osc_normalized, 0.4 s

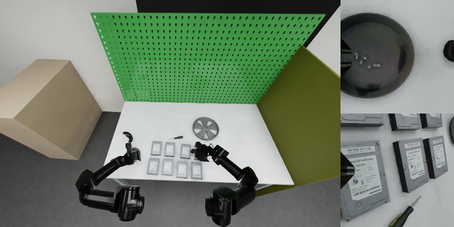R 455 -160 78, 21 70 -68, 96 -29 0, 0. L 385 386 49, 31 10 -95, 31 -95 0, 12. Camera -51 15 1299, 62 3 -79, 4 -100 0

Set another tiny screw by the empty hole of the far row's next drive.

[0.000, 0.000, 0.000, 0.000, 0.000, 0.000, 1.00, 0.124, 0.043, -0.046, 0.000, 0.002, -0.003, 0.79]
